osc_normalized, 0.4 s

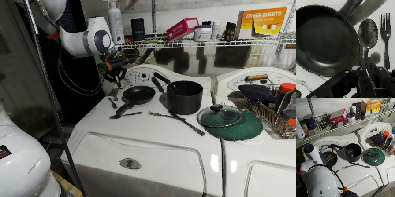R 548 151 127, 21 0 -98, -70 70 -15, 7. Camera -17 -374 460, 74 45 -50, 48 -87 -6

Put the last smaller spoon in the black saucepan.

[0.042, -0.099, 0.282, -0.016, 0.191, -0.119, 1.00]
